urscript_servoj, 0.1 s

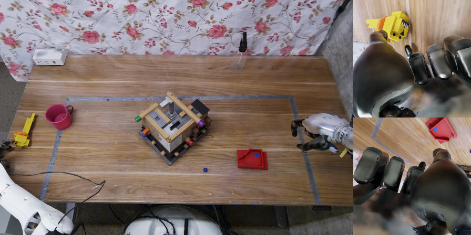R joints -78 -67 38 -110 -8 18 55, 468 -382 272, -3 25 -97, -99 -11 0, 27, tips 1 -153 238, 2 -188 239, 9 -150 145, 31 -152 139, 49 -153 126. L joints 27 9 -56 -77 61 50 -45, 524 659 49, 80 -39 -45, -16 60 -79, 45, tips -36 144 228, -35 200 226, -17 159 128, 3 163 122, 21 171 111. Camera 109 -12 1041, 49 1 -87, 2 -100 0
servoj([-1.3640, -1.1663, 0.6664, -1.9173, -0.1438, 0.3184, 0.9579]) # right
rq_move(183) # right
set_thumb([0.001, -0.153, 0.238]) # right
set_index([0.002, -0.188, 0.239]) # right
set_middle([0.009, -0.150, 0.145]) # right
set_ring([0.031, -0.152, 0.139]) # right
set_little([0.049, -0.153, 0.126]) # right
servoj([0.4650, 0.1577, -0.9687, -1.3491, 1.0577, 0.8659, -0.7877]) # left
rq_move(135) # left
set_thumb([-0.036, 0.144, 0.228]) # left
set_index([-0.035, 0.200, 0.226]) # left
set_middle([-0.017, 0.159, 0.128]) # left
set_ring([0.003, 0.163, 0.122]) # left
set_little([0.021, 0.171, 0.111]) # left

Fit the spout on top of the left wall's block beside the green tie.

rq_move(177) # right
set_thumb([0.002, -0.154, 0.238]) # right
set_index([0.003, -0.187, 0.239]) # right
servoj([0.4461, 0.1503, -0.9678, -1.3196, 1.0500, 0.8565, -0.7520]) # left
rq_move(127) # left
set_thumb([-0.036, 0.145, 0.228]) # left
set_index([-0.035, 0.199, 0.225]) # left
